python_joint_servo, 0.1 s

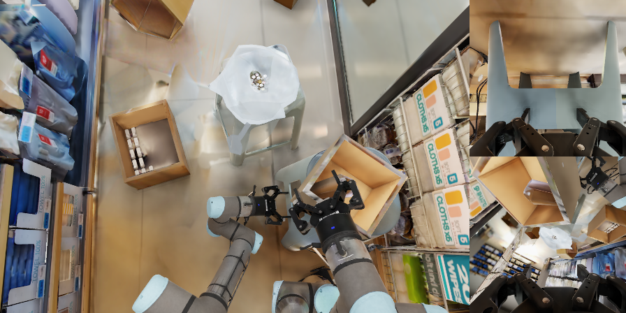R joints 63 -118 68 -98 -79 -32, 378 -296 787, 83 -21 -52, 1 93 -36, 88. L joints 37 -52 96 -191 -142 28, 374 -330 216, -33 -88 -33, 94 -35 0, 88. Camera 329 -75 1541, 23 -10 -97, -42 -91 0
right.servo_j([1.092, -2.056, 1.180, -1.707, -1.376, -0.554])
right.gripper.move(0.088)
left.servo_j([0.640, -0.902, 1.681, -3.336, -2.480, 0.484])
left.gripper.move(0.088)

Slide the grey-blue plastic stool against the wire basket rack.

left.servo_j([0.630, -0.894, 1.672, -3.339, -2.473, 0.477])
left.gripper.move(0.087)
